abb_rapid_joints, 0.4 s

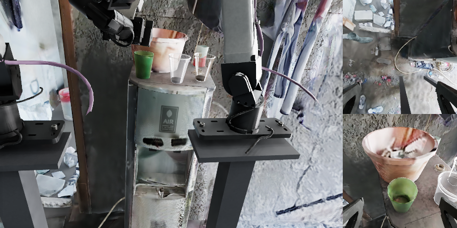R joints 55 105 63 -21 67 61, 341 -12 150, 86 -38 -34, -41 -91 -1, 89. L joints 13 74 89 -78 7 11, 277 271 300, 47 -2 -88, 0 -100 2, 90. Camera -412 0 279, 87 -16 -46, -15 -99 7
T_ROB_R: MoveAbsJ [55.2,104.8,62.7,-20.6,67.1,61.5], vmax, fine, tool0;
T_ROB_R: g_MoveTo 89.3;
T_ROB_L: MoveAbsJ [12.9,74.1,89.4,-77.9,6.9,10.6], vmax, fine, tool0;
T_ROB_L: g_MoveTo 89.6;

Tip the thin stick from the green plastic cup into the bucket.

Stop;
